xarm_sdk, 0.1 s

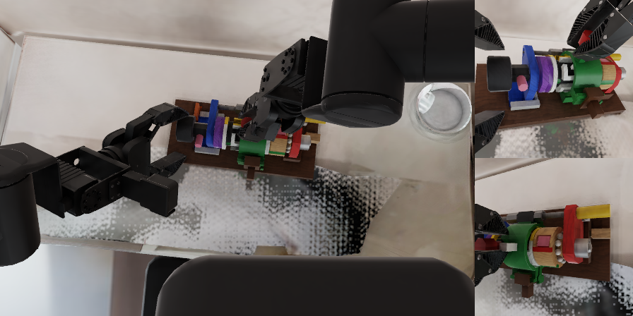R 344 39 112, 0 34 -94, -100 3 1, 20. L 336 150 61, 53 -50 -69, -78 4 -62, 78. Camera 135 36 855, 21 2 -98, 9 -100 0
right.set_servo_cartesian([343.6, 39.3, 111.5, 179.2, 20.0, -92.1])
right.set_gripper_position(158)
left.set_servo_cartesian([335.5, 150.0, 61.0, -137.8, -21.6, -111.2])
left.set_gripper_position(613)

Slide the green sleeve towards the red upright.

right.set_servo_cartesian([343.6, 39.3, 111.6, 179.2, 19.9, -92.2])
right.set_gripper_position(0)
left.set_servo_cartesian([342.0, 151.0, 66.2, -146.2, -24.2, -107.4])
left.set_gripper_position(610)
